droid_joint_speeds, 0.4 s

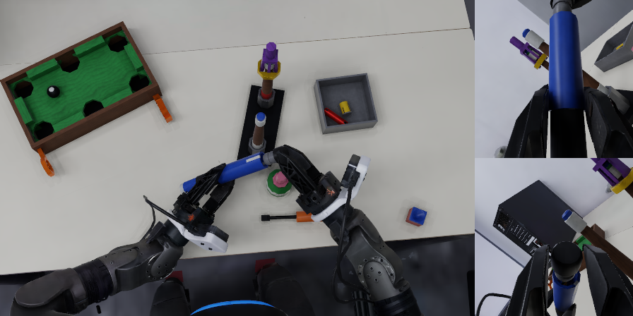R joints 6 -33 4 -27 85 13 17, 285 -97 168, 79 58 20, 50 -41 -76, 23. L joints -39 51 -80 -8 9 -9 46, 275 -1 110, 68 -71 18, -34 -52 -78, 27. Camera 75 -3 946, 26 -3 -96, -10 -100 0

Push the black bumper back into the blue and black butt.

[-0.01, 0.05, 0.04, 0.00, -0.07, -0.01, -0.02, 1.00, 0.00, 0.00, 0.00, 0.00, 0.00, 0.00, 0.00, 1.00]
